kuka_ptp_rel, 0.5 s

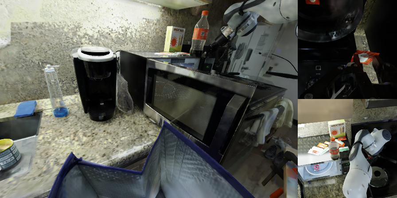R joints -8 40 -43 -69 62 120 -55, 734 -414 281, 61 7 -79, 3 99 11, 27. Camera 338 583 365, 61 -66 -43, -71 -70 7

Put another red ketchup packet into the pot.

PTP_REL {A1 -2.22, A2 4.50, A3 -2.11, A4 4.24, A5 0.84, A6 -2.94, A7 1.72}
GRIP(0.4)
